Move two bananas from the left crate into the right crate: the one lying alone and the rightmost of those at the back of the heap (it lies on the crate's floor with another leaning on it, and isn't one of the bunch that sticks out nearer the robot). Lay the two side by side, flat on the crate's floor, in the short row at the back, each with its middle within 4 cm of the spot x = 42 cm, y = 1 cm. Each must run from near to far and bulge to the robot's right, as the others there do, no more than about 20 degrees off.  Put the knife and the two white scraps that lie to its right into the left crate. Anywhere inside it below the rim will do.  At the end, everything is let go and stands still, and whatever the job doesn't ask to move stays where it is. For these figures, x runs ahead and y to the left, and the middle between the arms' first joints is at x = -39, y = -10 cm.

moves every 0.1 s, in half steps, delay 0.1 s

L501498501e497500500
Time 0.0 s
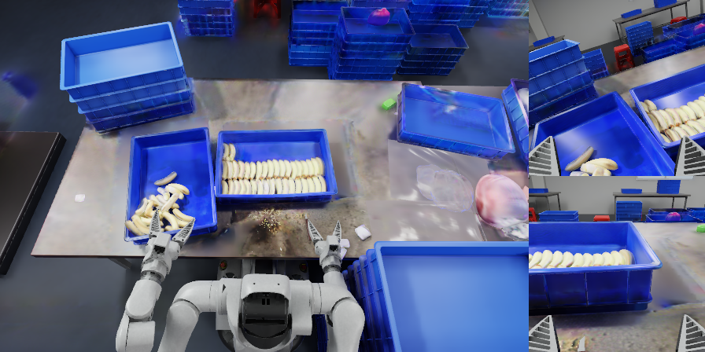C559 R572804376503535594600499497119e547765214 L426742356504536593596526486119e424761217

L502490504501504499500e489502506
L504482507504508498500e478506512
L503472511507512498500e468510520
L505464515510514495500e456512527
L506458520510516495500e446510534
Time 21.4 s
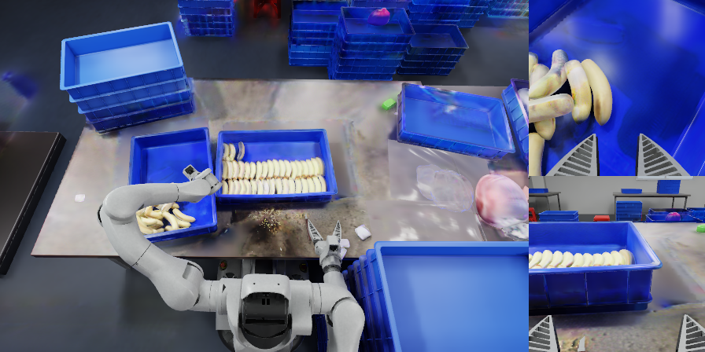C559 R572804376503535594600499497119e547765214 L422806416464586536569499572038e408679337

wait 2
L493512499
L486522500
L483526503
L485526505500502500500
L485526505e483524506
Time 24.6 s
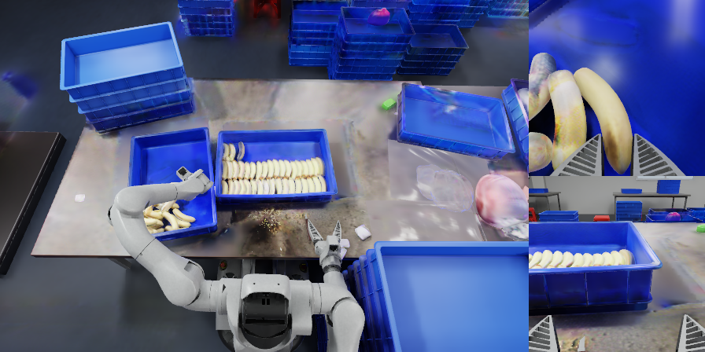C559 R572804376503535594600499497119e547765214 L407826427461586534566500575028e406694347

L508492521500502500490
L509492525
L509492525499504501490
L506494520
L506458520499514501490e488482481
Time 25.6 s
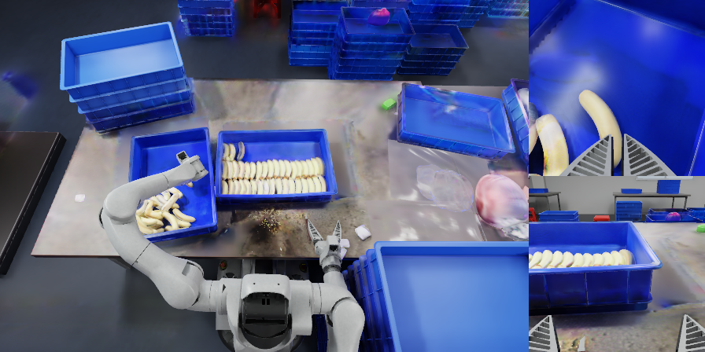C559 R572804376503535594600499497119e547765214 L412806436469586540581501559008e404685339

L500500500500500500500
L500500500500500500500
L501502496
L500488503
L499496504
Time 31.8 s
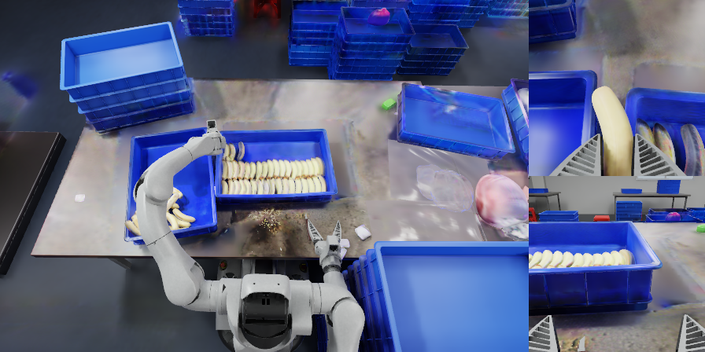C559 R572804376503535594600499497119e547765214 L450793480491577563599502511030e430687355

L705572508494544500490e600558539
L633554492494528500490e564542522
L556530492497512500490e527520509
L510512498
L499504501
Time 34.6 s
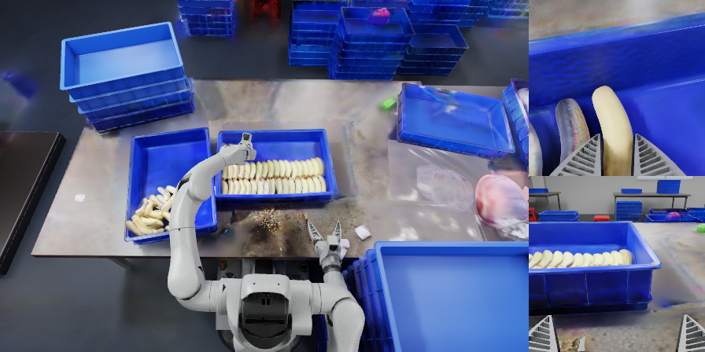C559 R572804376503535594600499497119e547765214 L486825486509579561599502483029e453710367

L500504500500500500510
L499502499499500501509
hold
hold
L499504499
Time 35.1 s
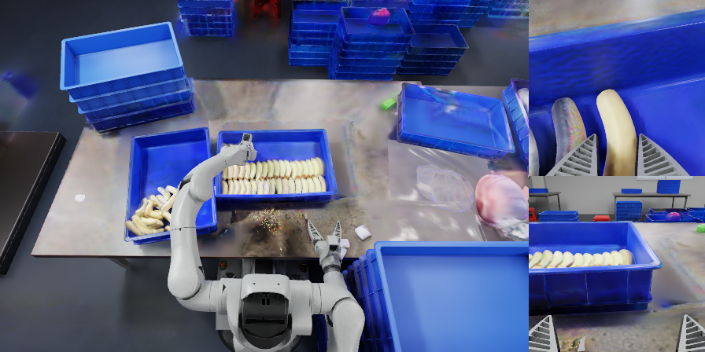C559 R572804376503535594600499497119e547765214 L487825486509579561599502483037e453711367

L499474499
L500444497
L505406494
L510390490
L516384482
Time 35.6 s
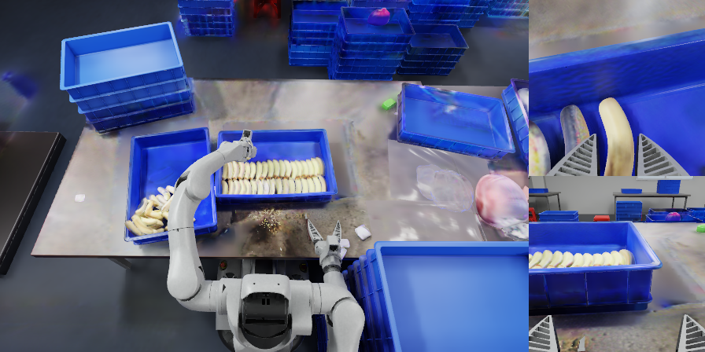C559 R572804376503535594600499497119e547765214 L487815484508579560599502483037e452704365

L518384478
L516400480
L512416484
L508452491
L503478497
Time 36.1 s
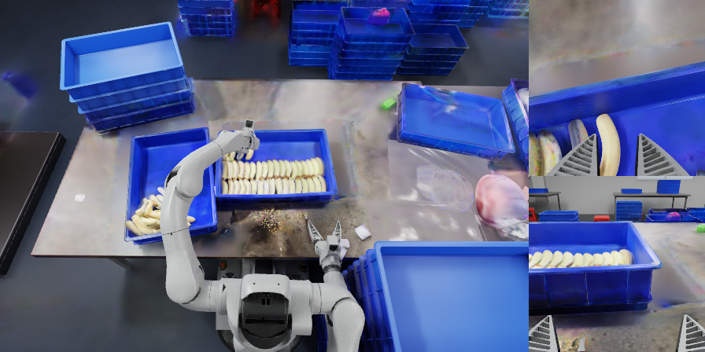C559 R572804376503535594600499497119e547765214 L490794480508579561599502483037e449690360

L501494499
L501496499
L501496499
L501496499
L501496499
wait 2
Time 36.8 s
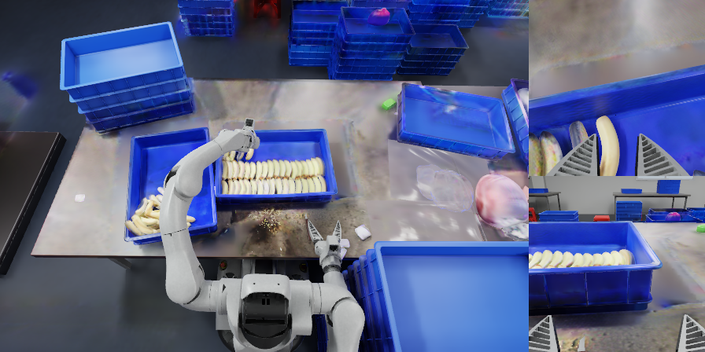C559 R572804376503535594600499497119e547765214 L490792479509579561599502483037e449689359

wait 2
R498500496500498497500e497494497
R498500485498494493500e488480492
R493504466495486485500e478458485
R487514447491478475500e467436480
R475530424483470471500e460420479
R462552399475464468500e456408483
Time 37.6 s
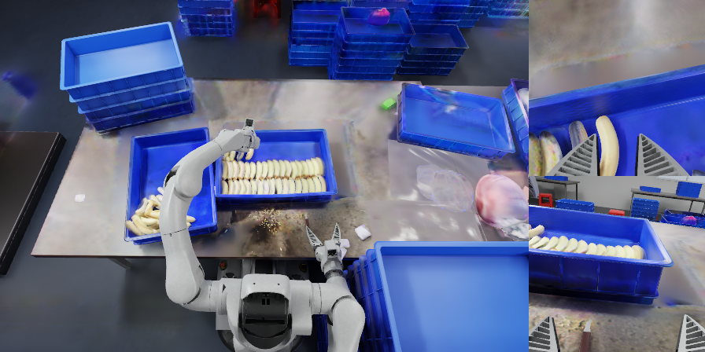C559 R569806369496539592598486511119e542757211 L491792479509579561599502483037e449689359

R453570377468458467500e454402487
R451586356459456467500e456404494
R456590342455456472500e458412501
R465580341455460478500e465426505
R477562364463470484500e473444508
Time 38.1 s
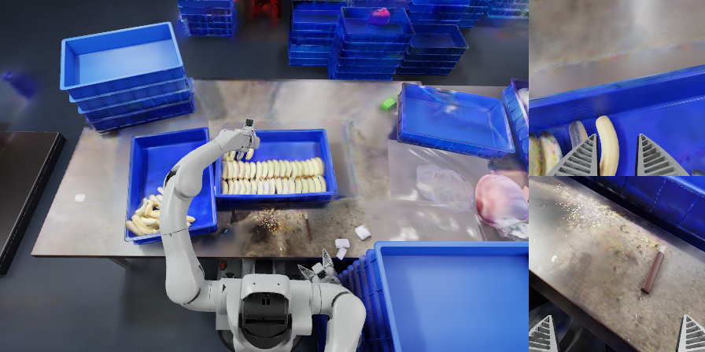C559 R557825337478568570580472553119e533736209 L491792479509579561599502483037e449689359

R487536411476482491500e483464506
R496516461489492498500e494486503
R500502489
hold
hold
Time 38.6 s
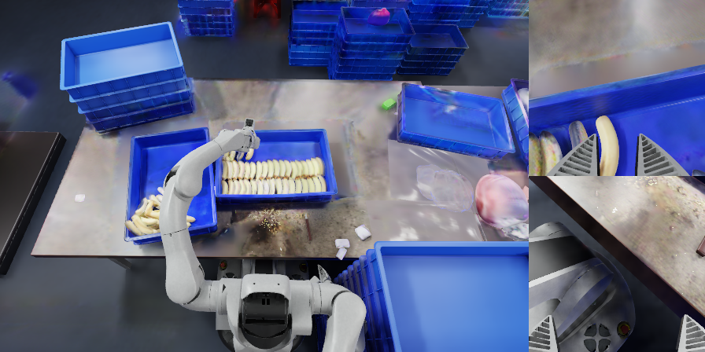C559 R555832321475579556572476565119e530730210 L491792479509579561599502483037e449689359

hold
L504498501501502499500e500500500
L517496505503506500500e503500500
L534490510507512501500e507502501
L556484514510518501500e510502501
L575486510511526500500e514504502
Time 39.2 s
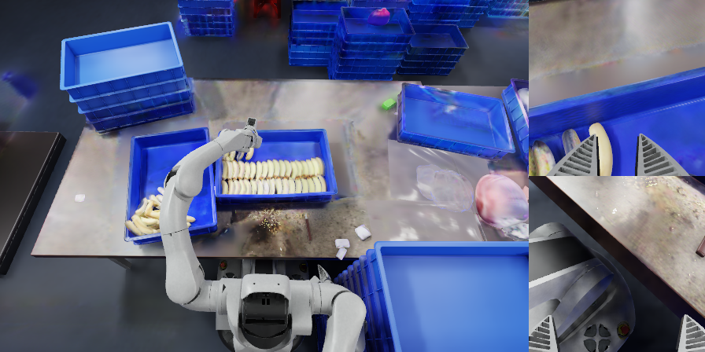C559 R555831321475579556572476566119e530730210 L495790481512577563597503478037e449688359

L595484507513532501500e518504501
L612480500514536502500e523506502
L628480488517542502500e526506502
L639482477517548502500e527506500
L656484456516554504500e530506500
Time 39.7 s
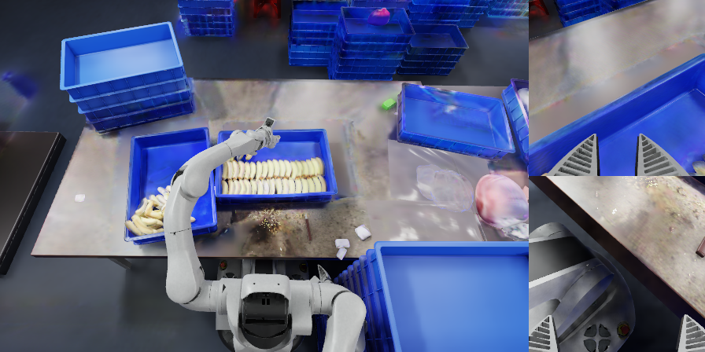C559 R555831321475579556572476566119e530730210 L522783481532569565586509449037e454689359

L663488436516558507500e531508499
L663496416514562508500e533508500
L662506391513568509500e534510499
L653514372512570511500e535510497
L639524351510572515500e535510497
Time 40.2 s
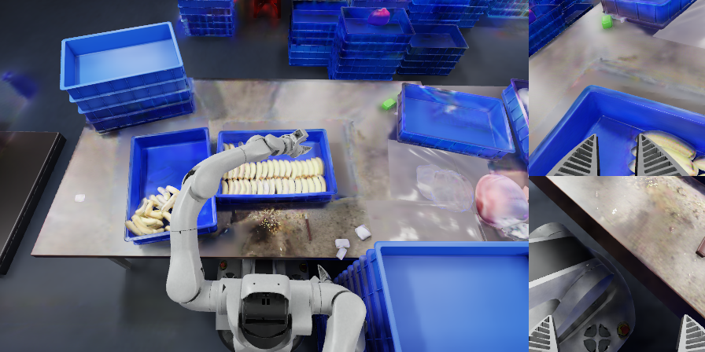C559 R555831321475579556572476566119e530730210 L561780461559564549546522414037e461690358

L620534336509572519500e535510495
L597546328509572522500e535512495
L570556325509572525500e535512495
L545564326508572527500e535512495
L520568335508568529500e535512492
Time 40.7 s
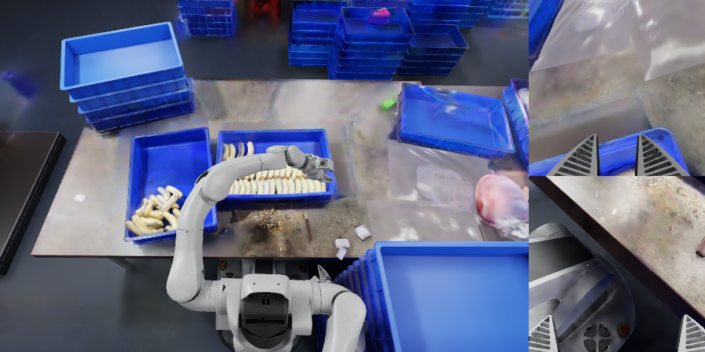C559 R555831321475579556572476566119e530730210 L586789420566574514482534408037e469692357

L496570349510566534500e534512493
L477568364511562535500e532512492
L459566385511558535500e531512490
L449560406513554536500e529512492
L442552427514550535500e528512491
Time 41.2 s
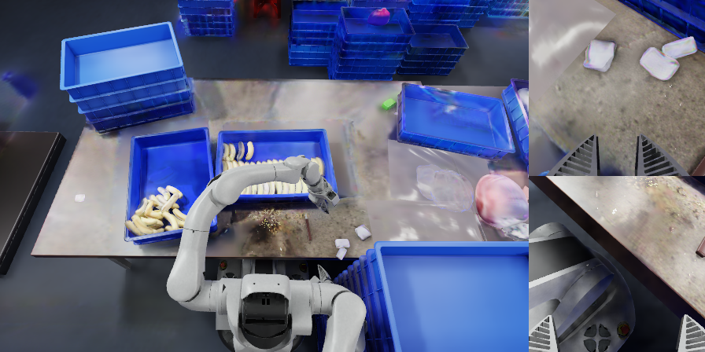C559 R555831321475579556572476566119e530730210 L581804388542590492428527436037e477694355

L439544446513544534500e525510491
L438536461514538532500e522510491
L445528476515534528500e520508494
L450522486512530525500e517508494
L457516493511524521500e515508495
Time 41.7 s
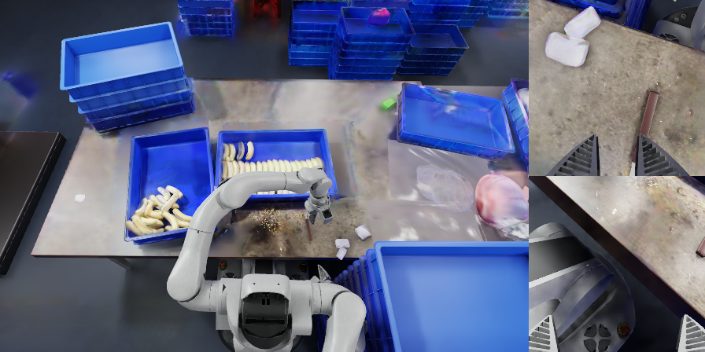C559 R555831321475579556572476566119e530730210 L566812378512599495406510468037e482695353

L466510498511518518500e513506495
L474508498508514512500e508506497
L487506496503508508500e507504498
L493504499e504504498
L499504499
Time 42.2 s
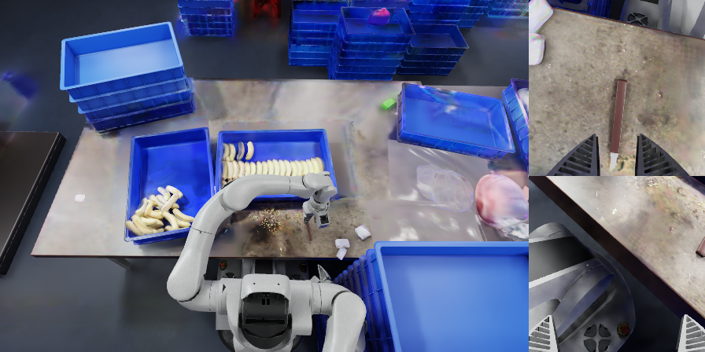C559 R555831321475579556572476566119e530730210 L559814378501600500402501479037e484696352

L499504501
L499504501
L497504500
hold
hold
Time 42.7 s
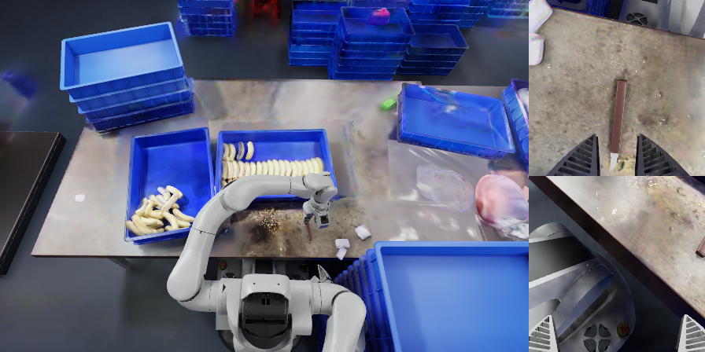C559 R555831321475579556572476566119e530730210 L559814378500600500402500480037e485697352

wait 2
L500512497500504500496
L501524493500508500500
L505530488500510500500
L507530487500512500500
L505528488499512499500
L504528493499506499500e511504494
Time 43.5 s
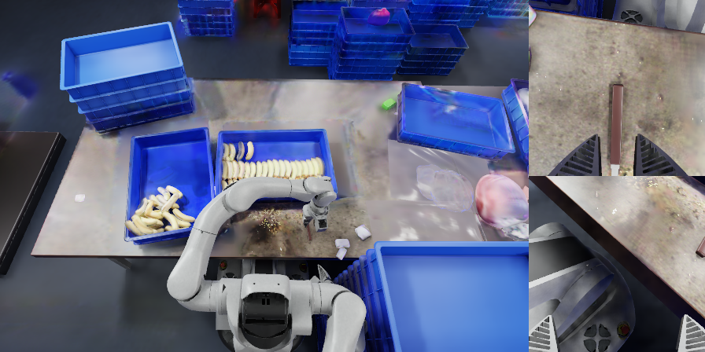C559 R555831321475579556572476566119e530730210 L559820376500600500401500487034e486699352

L503530497e512504492
L506524497501502499500
L506524497
L503526497
L503524497
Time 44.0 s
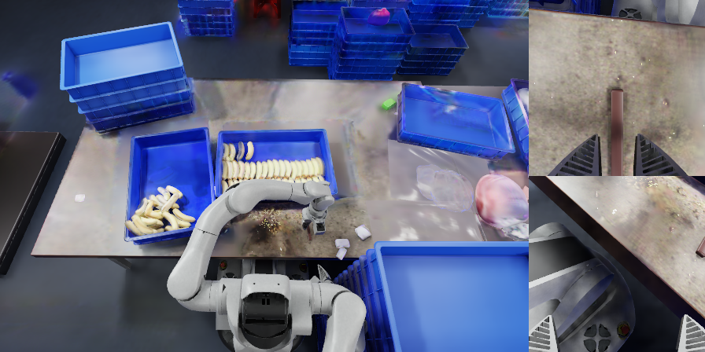C559 R555831321475579556572476566119e530730210 L559827375500600500401500490034e488702351

L503520500
L504518501
L504518501
L504510501500500500466
L503504503500500500466
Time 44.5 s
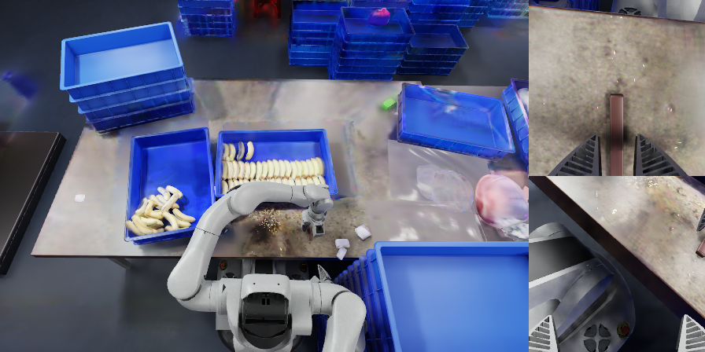C559 R555831321475579556572476566119e530730210 L560832375500600500401500490024e489704352

L501500501500500500485
L500500500500500500489
L500500500500500500489
L500500500500500500489
L499470501500498500490
L497438500501494499490
L493414507501480499490
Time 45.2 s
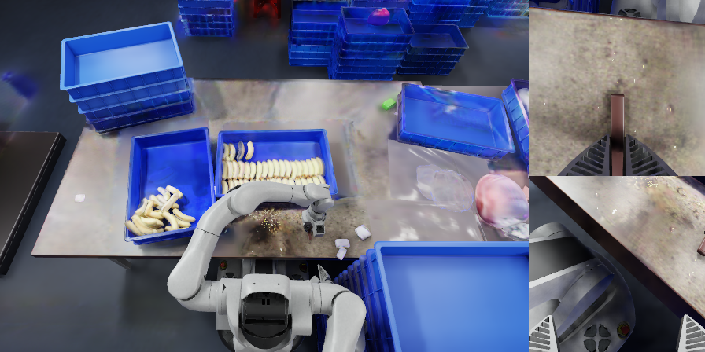C559 R555831321475579556572476566119e530730210 L560829375500600500401500489012e488703351

L484406515501468499490
L481412518503462497490
L478420518504460498490
L479426516503460500490
L479426516503462500490
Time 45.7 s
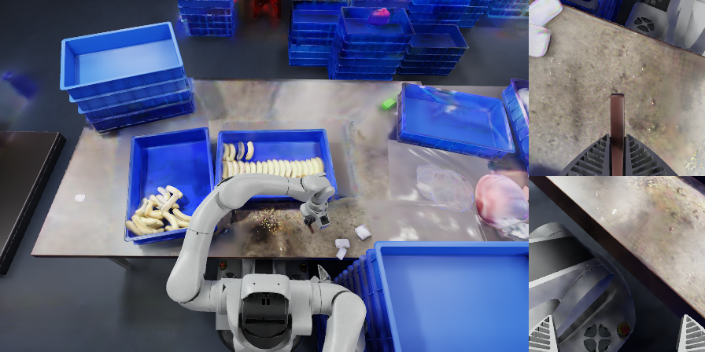C559 R555831321475579556572476566119e530730210 L556810376501600501407501462012e481689350

L481426515501462499490
L481424515503460497490
L483436512504466498490e493450466
L485446510503474500490e500456465
L495466512503486500490
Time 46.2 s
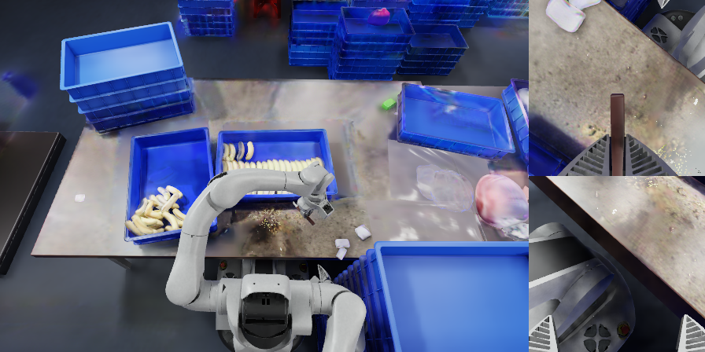C559 R555831321475579556572476566119e530730210 L551794378501600501423502436012e477679345

L500484508503494500490
L500496500
L500496500
hold
hold
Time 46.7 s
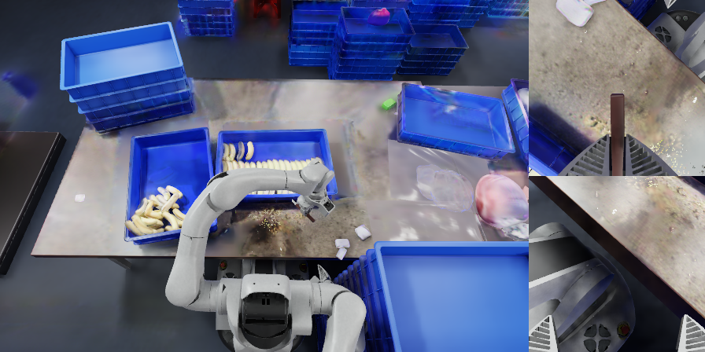C559 R555831321475579556572476566119e530730210 L551791380501600503426503433012e478677343

hold
hold
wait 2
L495500512499494499490e494500503
L479500543498478496490e488502510
L455502589497454492490e477506519
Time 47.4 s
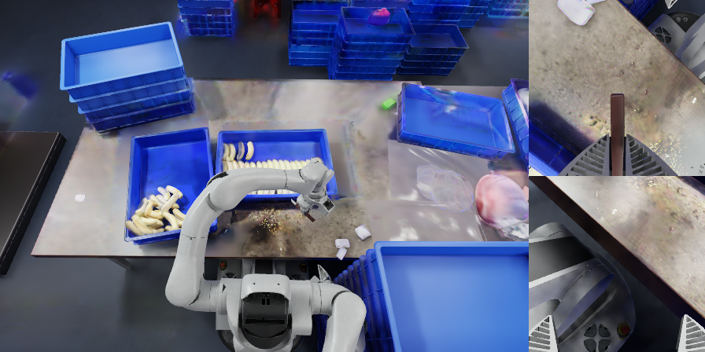C559 R555831321475579556572476566119e530730210 L550791381501600502429503430012e477677343

L425502633497432489490e464510527
L388502664498416487490e455514534
L348504681500402486490e445516536
L304506684500392486490e436520539
L265508670500388489490e431526539
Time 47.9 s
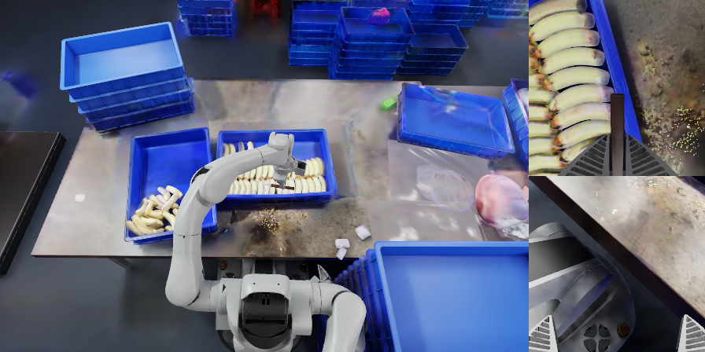C559 R555831321475579556572476566119e530730210 L522792417509599504490505401012e468680350

L236510642500388492490e428530537
L221514606498390493490e426532532
L221516568497396494490e425534528
L238516532497406497490e427534522
L268516503496420499500e435530516
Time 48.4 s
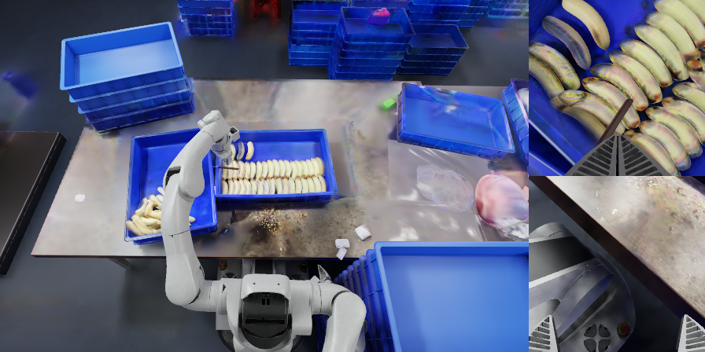C559 R555831321475579556572476566119e530730210 L456795445507599512575502434000e451687358

L311514483496436499500e447526510
L359512478497452500500e459518506
L500500500500500500500
L500500500500500500500
L489502498
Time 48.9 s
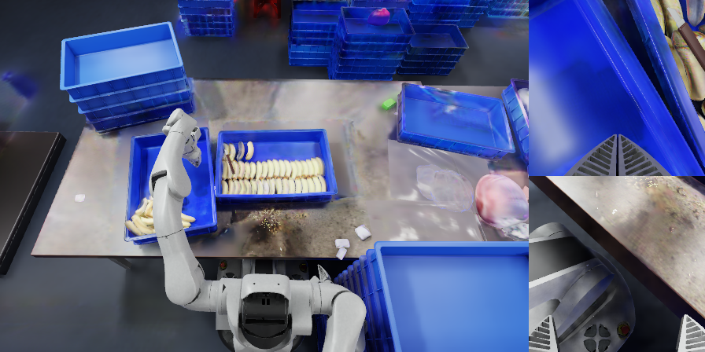C559 R555831321475579556572476566119e530730210 L426797444504599512594501466000e442691360

L472502495499492501500
L499504499
L496506499
L494506497
L494504497
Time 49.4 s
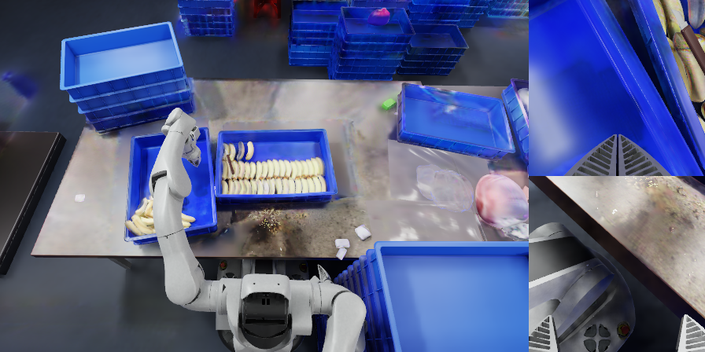C559 R555831321475579556572476566119e530730210 L424796444504599512595500468000e442691360

L496504499
L499504499
hold
hold
hold
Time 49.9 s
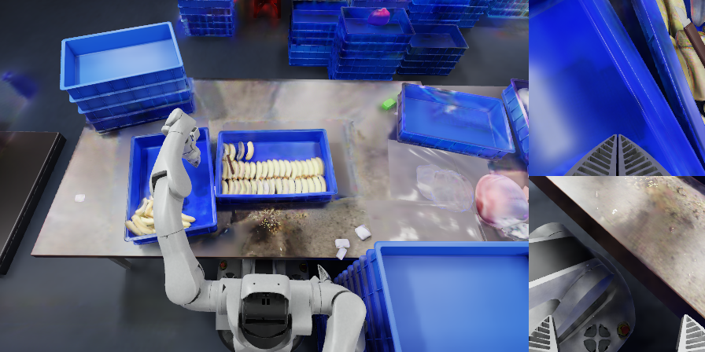C559 R555831321475579556572476566119e530730210 L424797443503599512595501468000e442692360

L499498504501502501500e496494496
L498498517506506503500e497494497
L495496531509514505500e500496497
L500486552514522508500e504498498
L505480568517528511500e506498500
L508476579517536514500e507500501
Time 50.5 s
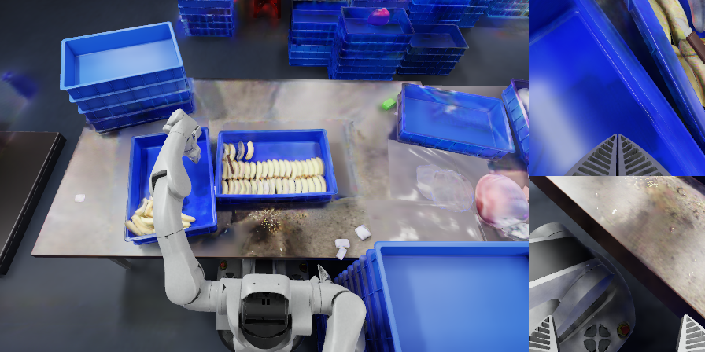C559 R555831321475579556572476566119e530730210 L422796451500598518590508458000e442691360

L521474586519544515500e509504503
L531478587520548516500e510502501
L548472586519556518500e513500501
L564468581518562519500e513500501
L577472569515566519500e513500501
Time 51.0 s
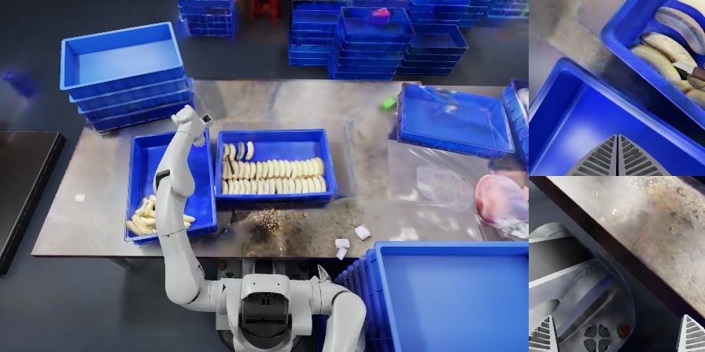C559 R555831321475579556572476566119e530730210 L428788472496593536563530428000e444692360

L590478556512570522500e513500501
L600486539508572524500e513500501
L605494519504574525500e513500501
L600504501502574527500e514500500
L594512484498576528500e514498500
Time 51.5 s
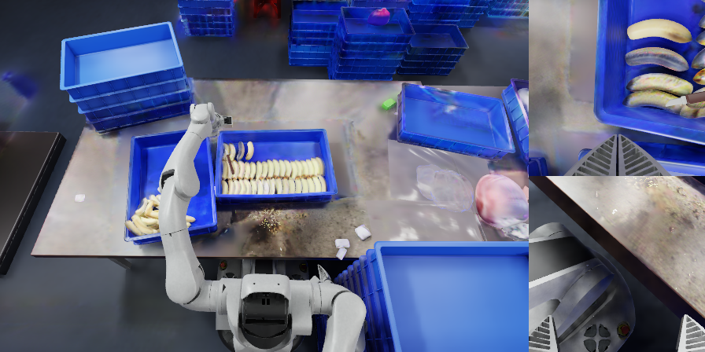C559 R555831321475579556572476566119e530730210 L450784483501590544503544410000e447692361

L587514471495574531500e513500501
L572520458491570533500e511502500
L555532447490568534500e511502500
L538536442487564534500e511502500
L522532441487558534500e511502500
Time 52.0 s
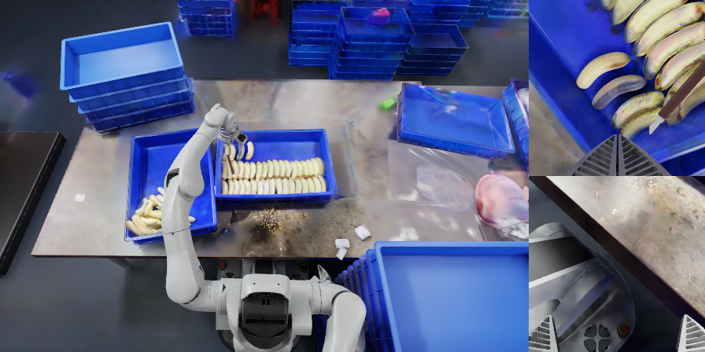C559 R555831321475579556572476566119e530730210 L466789474500592538438530427000e450692361

L508528445487552532500e510502501
L498524449487546532500e508502500
L493518455488540527500e507502501
L486518462488534524500e507502501
L485512469491528522500e506502500
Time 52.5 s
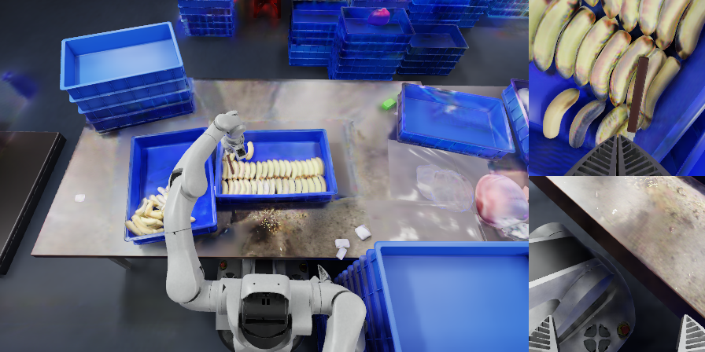C559 R555831321475579556572476566119e530730210 L466795462488594531410502457000e452693361

L488508478493520516500e503500500
L494504486496510507500e501498499
L500500494e501500499
hold
L504500498
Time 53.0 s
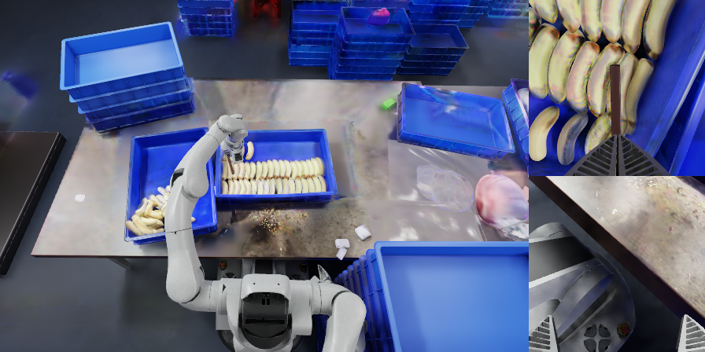C559 R555831321475579556572476566119e530730210 L463797459482594529406492468000e453693361

L504498498
L504498498
L504498498
L504498498
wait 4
L500506500499500501528
L501512499500498503528
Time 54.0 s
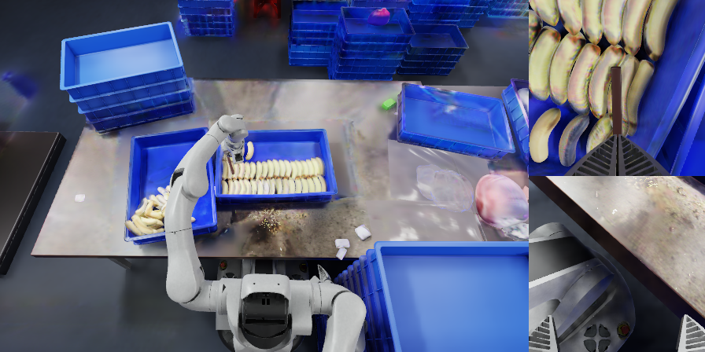C559 R555831321475579556572476566119e530730210 L463796458482594529406492468003e453693361

L500518497499498504521
L498518496
L498516496
L497514494
L496514496497498503500e520506499
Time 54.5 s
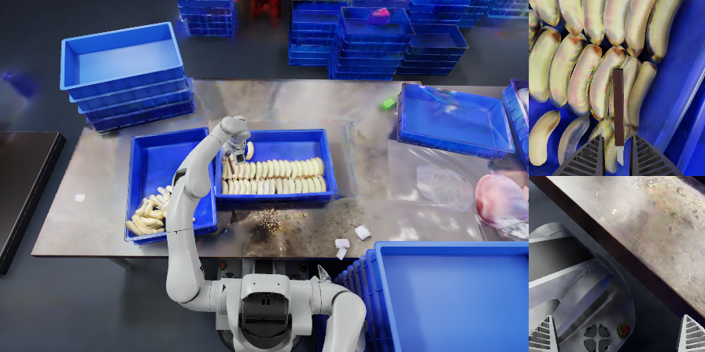C559 R555831321475579556572476566119e530730210 L464799458481594528406491467026e455694361

L494510500e523506499
L504506501
L501512496
L498514496500498503500
L497512497
